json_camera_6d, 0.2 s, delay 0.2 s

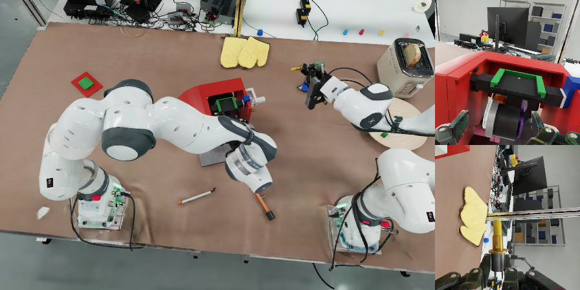R 354 -310 1063, -40 -67 63, -6 -67 -74, 18. L 41 -101 1113, -34 -70 63, 91 -40 4, 79. Camera 1110, 1 -44 -90
{"right": {"position": [0.354, -0.310, 1.063], "rotation": [-0.915, 0.337, -0.224, -0.063, -0.666, -0.743], "gripper": 0.018}, "left": {"position": [0.041, -0.101, 1.113], "rotation": [-0.224, -0.592, -0.775, 0.915, -0.402, 0.043], "gripper": 0.079}}

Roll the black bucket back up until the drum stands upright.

{"right": {"position": [0.354, -0.310, 1.063], "rotation": [-0.915, 0.337, -0.222, -0.065, -0.666, -0.743], "gripper": 0.000}, "left": {"position": [0.041, -0.097, 1.115], "rotation": [-0.216, -0.596, -0.773, 0.913, -0.404, 0.056], "gripper": 0.079}}
